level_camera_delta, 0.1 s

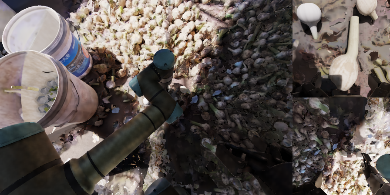R 226 326 -31, 3 87 48, -100 0 6, 88. L 101 675 229, 15 99 1, -4 0 100, 87. Camera 747, -2 97 23, 100 2 0

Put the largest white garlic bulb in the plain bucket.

L501516499500500500500
